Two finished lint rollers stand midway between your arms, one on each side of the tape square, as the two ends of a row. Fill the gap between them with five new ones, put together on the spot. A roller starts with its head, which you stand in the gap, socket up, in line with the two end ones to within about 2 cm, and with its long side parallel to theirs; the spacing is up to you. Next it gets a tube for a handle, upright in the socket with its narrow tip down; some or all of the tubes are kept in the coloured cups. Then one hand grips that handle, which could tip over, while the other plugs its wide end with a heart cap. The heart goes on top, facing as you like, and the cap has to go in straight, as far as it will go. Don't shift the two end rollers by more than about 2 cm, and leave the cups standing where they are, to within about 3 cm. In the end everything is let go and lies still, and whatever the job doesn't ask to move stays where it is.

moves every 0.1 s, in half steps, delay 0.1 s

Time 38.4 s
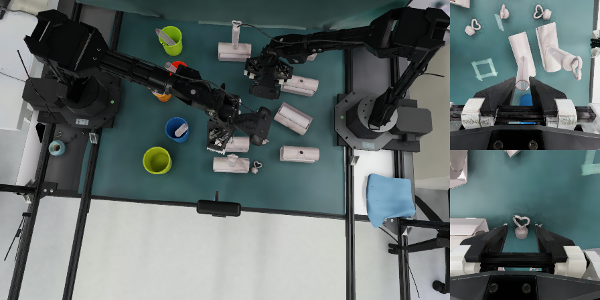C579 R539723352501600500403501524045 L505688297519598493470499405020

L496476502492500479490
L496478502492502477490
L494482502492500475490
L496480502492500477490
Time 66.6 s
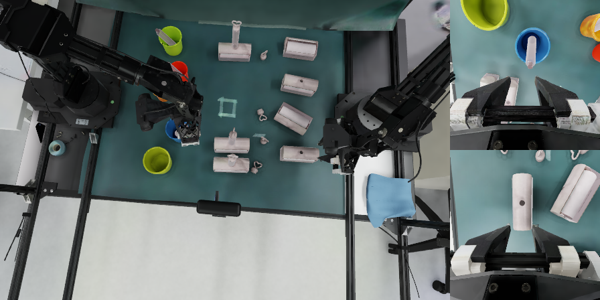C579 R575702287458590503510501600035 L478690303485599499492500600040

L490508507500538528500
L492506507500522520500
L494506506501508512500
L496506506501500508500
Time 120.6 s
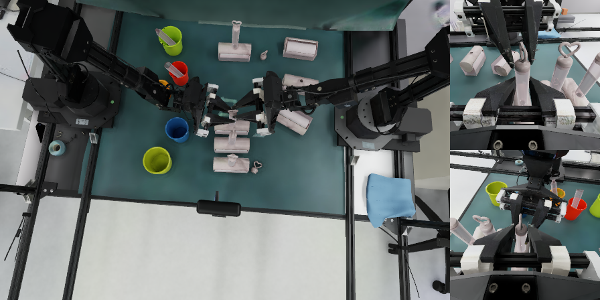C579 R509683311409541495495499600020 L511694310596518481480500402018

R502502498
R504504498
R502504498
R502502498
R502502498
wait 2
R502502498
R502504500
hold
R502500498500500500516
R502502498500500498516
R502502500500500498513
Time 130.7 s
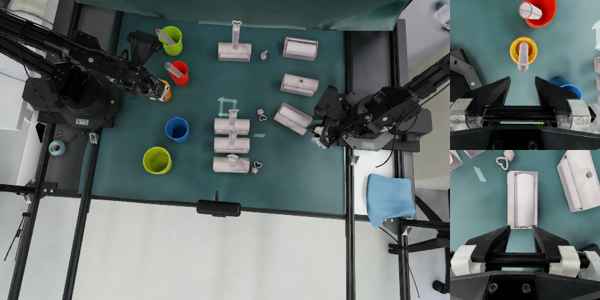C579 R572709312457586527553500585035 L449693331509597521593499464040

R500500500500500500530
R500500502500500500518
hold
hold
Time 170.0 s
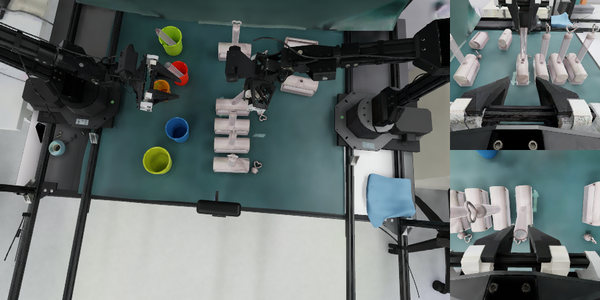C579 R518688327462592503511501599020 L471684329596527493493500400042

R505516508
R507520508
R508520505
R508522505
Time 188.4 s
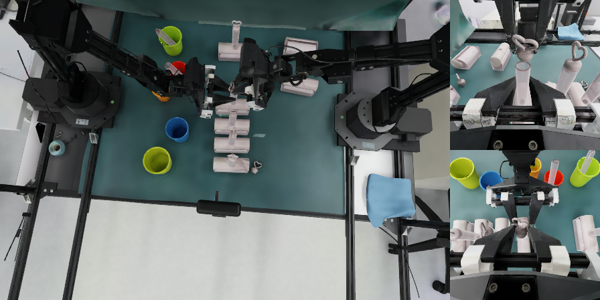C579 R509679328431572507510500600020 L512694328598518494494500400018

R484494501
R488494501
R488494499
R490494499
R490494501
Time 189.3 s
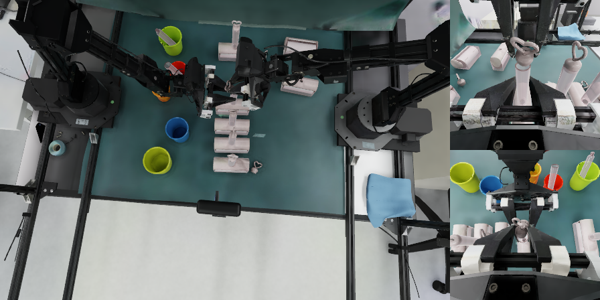C579 R507679328430571507510500599020 L512694328598518494494500400018

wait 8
R506500502
R512500501
R518498501
R524496502500500502490
R520506502
R512512503
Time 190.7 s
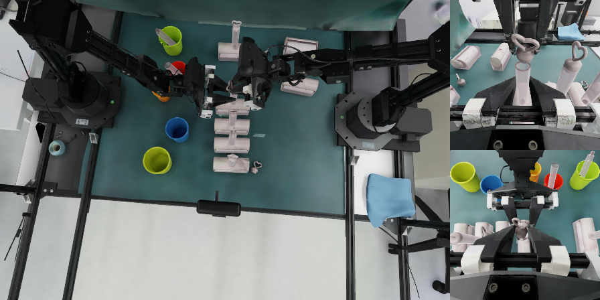C579 R508679328429570507510501599020 L512694328598518494494500400018

R508516503
R506518504
R506520504
R508522503
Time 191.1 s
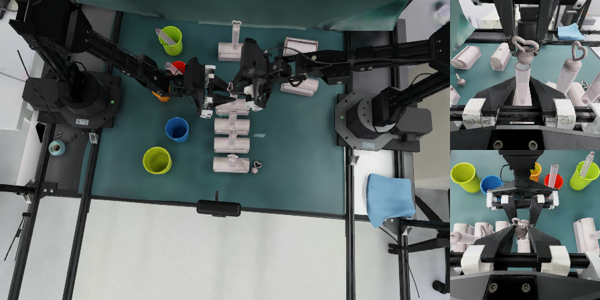C579 R508680328428569507510501599020 L512694328598518494494500400018

R506522504
R504520502
R504516504
R504514504
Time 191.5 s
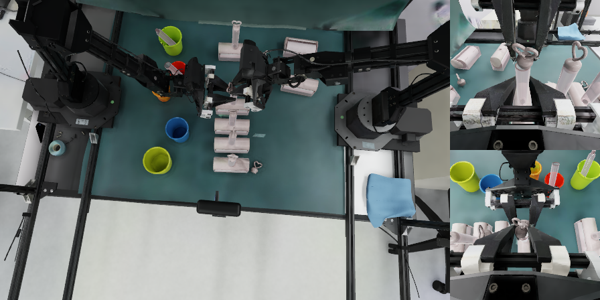C579 R508681328428569507510501599020 L512694328598518494494500400018

R504514502
R504514502
R504514502
R504514502
R504514502
R504514502
R504514502
R504512502
R506514502
R506514502
R504512502
R504512500
R504510500
R504510498
R506512500
R504510500
R506512500
R504510500
R504510500
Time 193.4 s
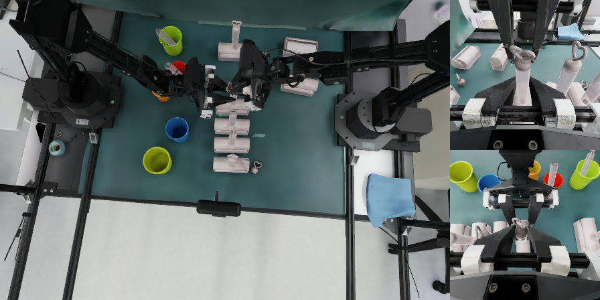C579 R508682329428569507510500599020 L512694328598518494494500400018

R504510500
R504508500
R504508500
R506508500501500508490
R506508500501500518490
R506508500502500524490
R506506500502500526490
R506506498502500526490
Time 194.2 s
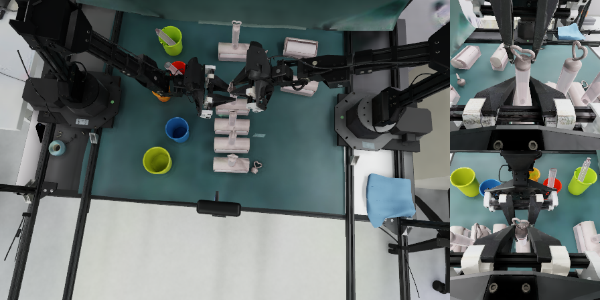C579 R508682329420559508510500600020 L512694328598518494494500400018

R506506500502502528490
R506504498502502532490
R506502498501502536490
R506504498503500538490
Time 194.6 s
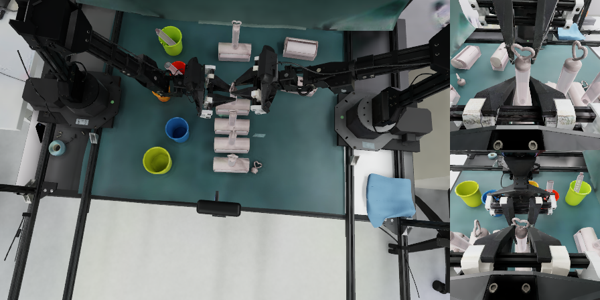C579 R509682329410542509510501599020 L512694328598518494494500400018

R506502498503500538490
R504500498502500526490
R504500498499500512490
hold
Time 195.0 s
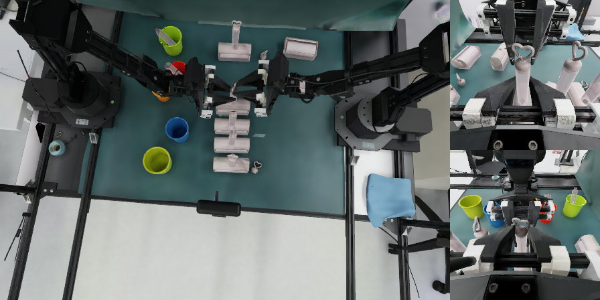C579 R509682329404527510510501599020 L512694328598518494494500400018

R502500496
hold
R502500496
hold
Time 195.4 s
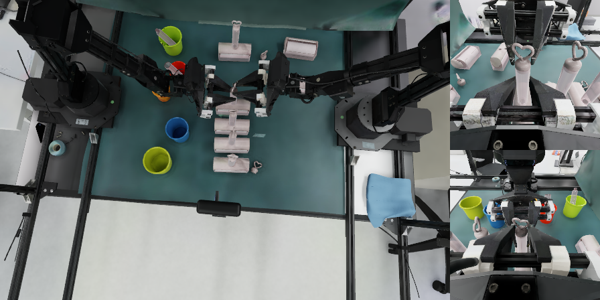C579 R510682329404526510510501599020 L512694328598518494494500400018

hold
hold
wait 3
R502500498500500500516
R502502498502498500516
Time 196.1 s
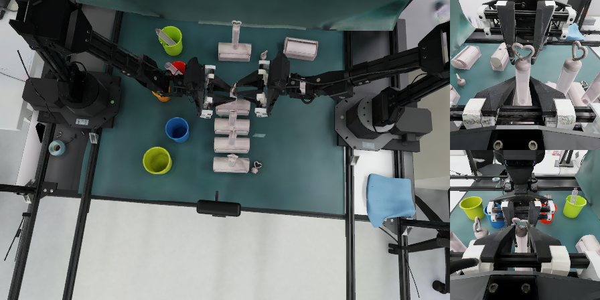C579 R510682329404526510510501599021 L512694328598518494494500400018

R502498498502500500514
R500498502
R498496502
R498496502
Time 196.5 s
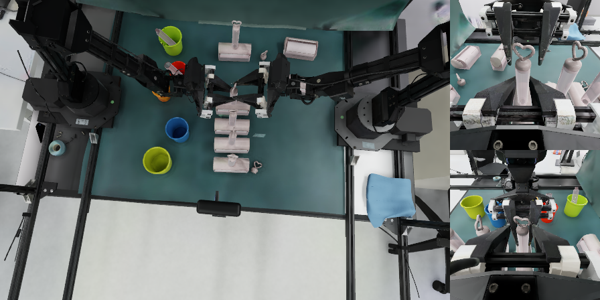C579 R510683328404527509510501599035 L512694328598518494494500400018

R498496502
R498496502
R498496502
hold
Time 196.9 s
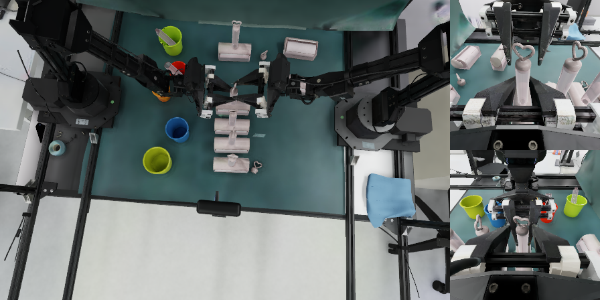C579 R510683328404527510510501599035 L512694328598518494494500400018

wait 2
L500500500500500500523
L500498500500500500523
L500502498498500502518
hold
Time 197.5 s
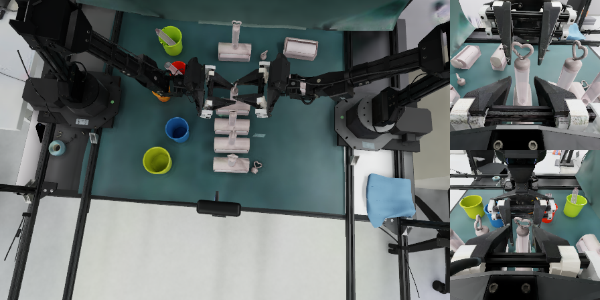C579 R510683328404527510510501599035 L512694328598519494494500400039

hold
hold
hold
R528494502 L472488504
R560492501500502498500 L444478506500500500500
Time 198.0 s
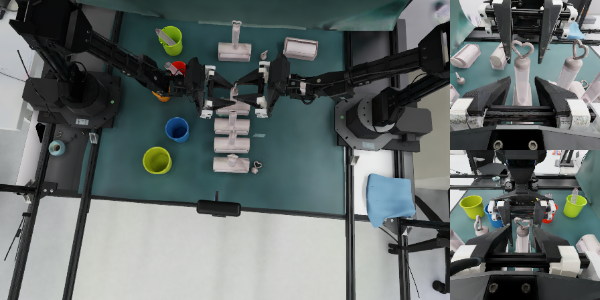C579 R511681328404526510510501599035 L511694328598519494494499400039

R577500504502502494500 L428476507502498502500
R571508531505510486500 L438488523503494514500
R562516555508516477500 L447500536504492524500
R548520556504518480500 L461508537504492524500
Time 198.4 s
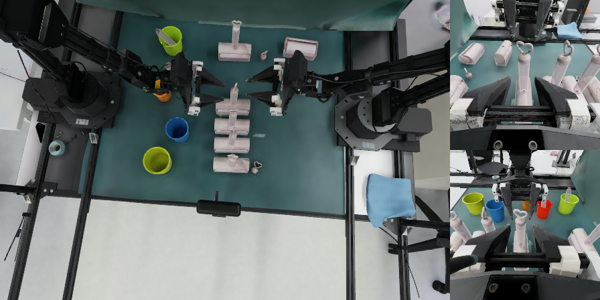C579 R522679331406530514514496599035 L501690330597524496496499400039

R549524558502518476500 L461512543506492526500
R557528558502516470500 L459514543506492530500
R555526558502516470500 L461514541504492530500
R560532552500514468500 L457514539504490530500
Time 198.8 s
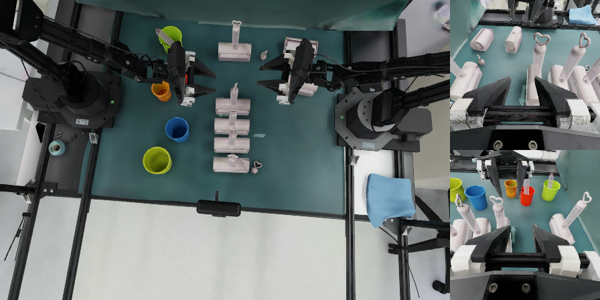C579 R530680341412542524522490597035 L496690337592539502502501400039

R566538545496512468500 L451512538504490530500
R567540541496510468500 L451512536502492530500
R573544537494508468500 L447512536502492530500
R579554530491508467500 L444514534500490530500
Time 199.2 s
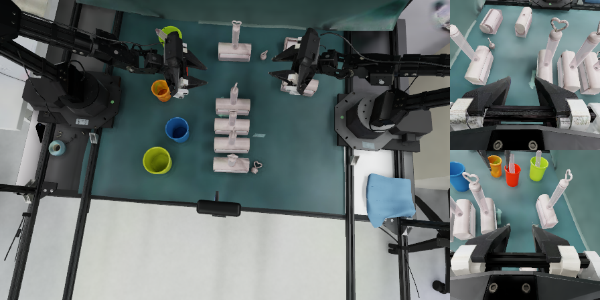C579 R540684348422556529525486596035 L488690343584553507506503400039

R580556526488508469500 L442512532500490530500
R555546514490508479500 L461510521500494520500
R557542508488506479500 L465512521500494522500
R568546503486504473500 L465514521498496524500
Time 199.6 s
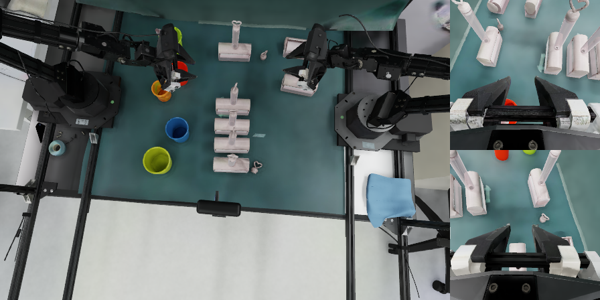C579 R551689351431566528525485596035 L480691347576565511510504401039

R585552508484506469500 L460512527498494528500
R560542503486506477500 L475508520497494518500
R560540491484504477500 L475506516495494518500
R569542483482502475500 L471506516496496522500
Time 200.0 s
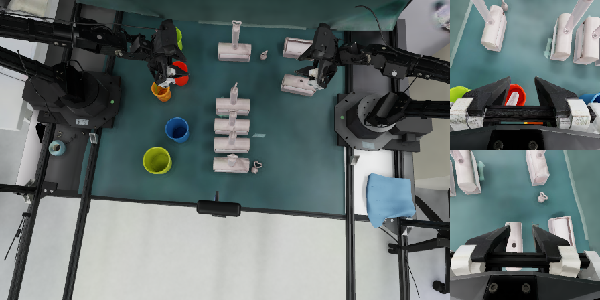C579 R561694352440576525525488596035 L474693350566574512513504401039

R585548483480504471500 L463508521494494527500
R563538487484504479500 L475506514495496518500
R561536479483502481500 L473504510495498518500
R560536471479500482500 L470500506494500521500
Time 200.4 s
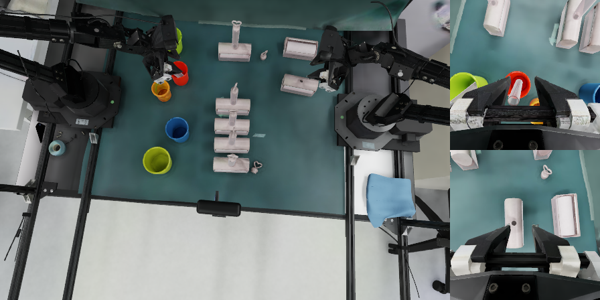C579 R572698350450584520525491597035 L468693352556582511515503401039

R562536469476502480500 L468502506494498521500
R554532472479502484500 L475500508493498517500
R540528475483500487500 L482500505497500512500
R525522484487502491500 L480498504495500512500
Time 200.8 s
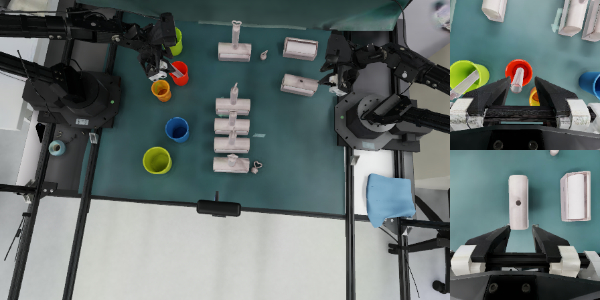C579 R581701347456589513524497597035 L463693353547588508516500401039

R513518487489502493500 L480496500495502514500
R509518491492502495500 L480498502493500515500
R507516491492502495500 L482498501495500512500
R507516491492502495500 L484498501495500510500
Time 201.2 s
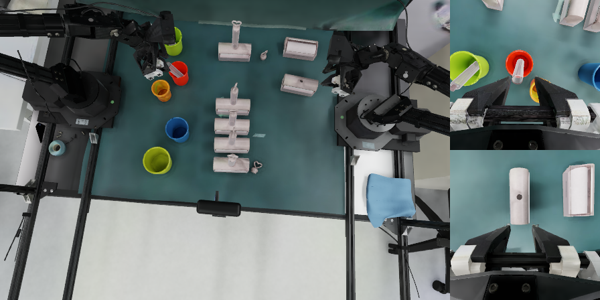C579 R582701346457590513524498597035 L459692353540591505516498401039

R505516492492502495500 L484498501495502510500
R506514494494502496500 L486498501495500510500
R504510496 L488498503497500508500
R502506498 L494500502
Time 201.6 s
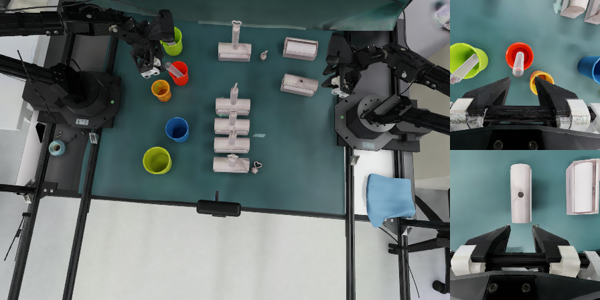C579 R582703345459591510524500597035 L457692353535593503516497401039

hold
hold
hold
hold
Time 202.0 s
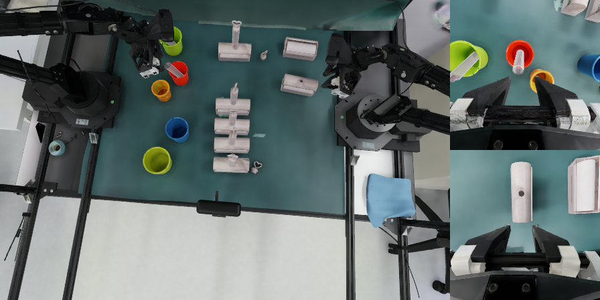C579 R583703345459591510525501597035 L456692353535594502516497401039

hold
hold
hold
hold
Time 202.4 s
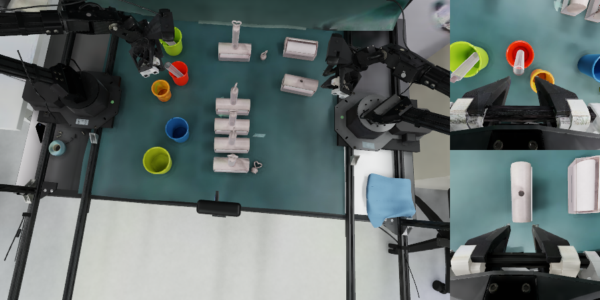C579 R583703345459591510525501597035 L456692353535594502515497401039

hold
hold
hold
R488518499500500500530 L504522506498500498500
R478534498500498500530 L511538513
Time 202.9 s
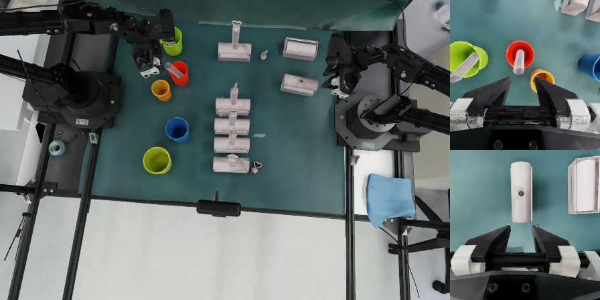C579 R582704346459591510525501597047 L457692353535594502515496401039

R476536496500498500518 L507540514
R480534498 L504540506
R484528499 L504538500
R486526499 L504536500
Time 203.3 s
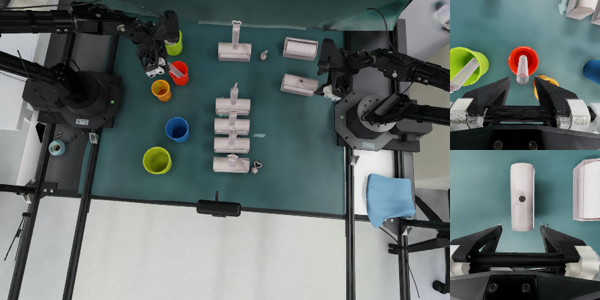C579 R579710346459591510524501597065 L460698356536593502516496401039

R488520499 L500532498
R490518497 L500526496
R492514499 L500522496
R492512501 L495518492
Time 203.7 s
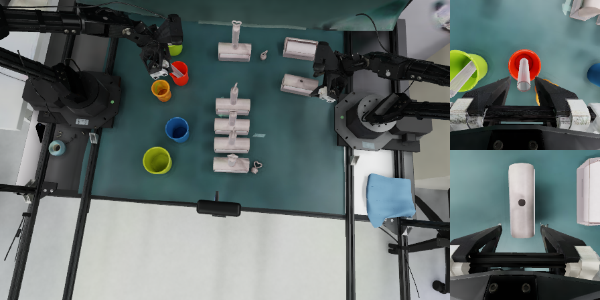C579 R577714346459591510525501597065 L461702356536593502516496401039

R494512504 L494512494
R494510504 L491510493
R496504502 L491510493
L493508492
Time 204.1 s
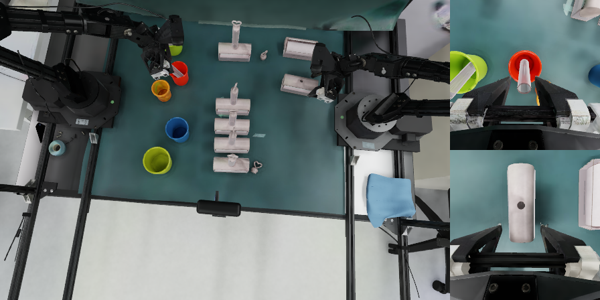C579 R576716346459591509524501597065 L461702356536593502516496401039

L491508493
L496506494
L498502496
hold
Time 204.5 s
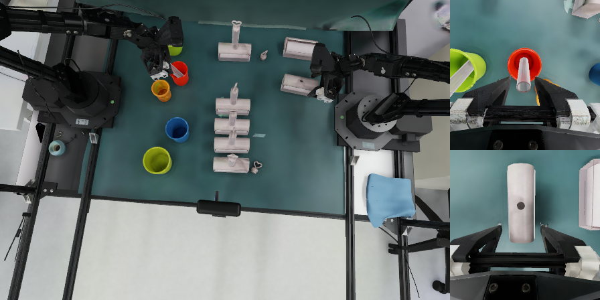C579 R576716346459591509524501597065 L460703356535594502516496401039

hold
hold
hold
hold
R500500502500498500460 L500500500500500498461
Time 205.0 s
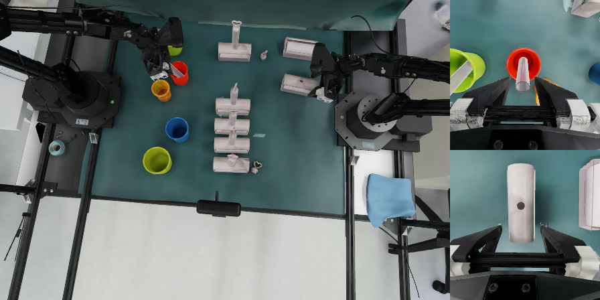C579 R576716346459591509524501597065 L460703356535594501516496401039

R500500502500498500460 L500500500500500498461
R500500500498500500460 L500498500502500498475
R500500498500500500460 L500498500500500500482
R500500500500500500460 L500498502500500500482
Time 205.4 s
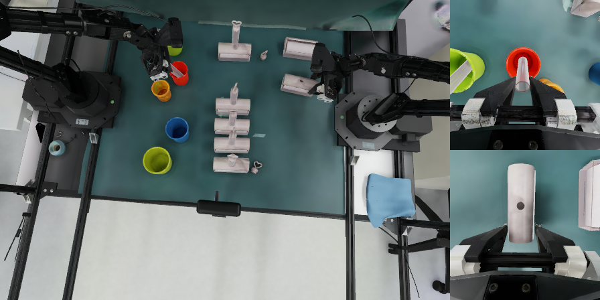C579 R576716346459591509523501597045 L460703355536593501515496401019

R500502500500500500460 L500498502500500498482
R490458503 L486462499
R482418505500498500490 L474422498
R455416511502492500490 L474410502
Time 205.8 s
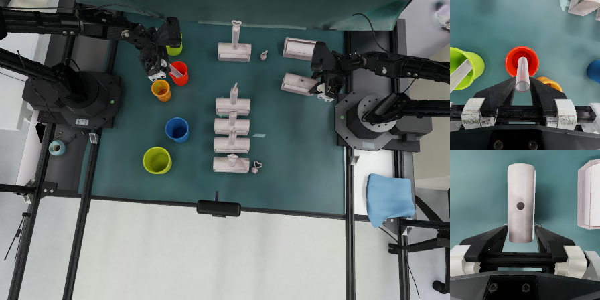C579 R576711347460591508525502597045 L458698354536593500514495401019

R435438513502488500490 L482412505
R421456514502486500490 L486420505
R414468509502488502490 L506432498502498500490
R410474507502490502490 L525442490502502500490
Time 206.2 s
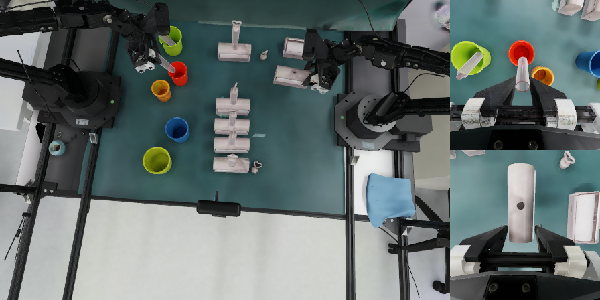C579 R564703349460592506518502598045 L455685354536593501515495401019

R410476501502490502490 L539450481
R432480503504492504490 L531466486
R432484497504492504490 L539474481502506502490
R423484492502492504490 L548474474502506502490
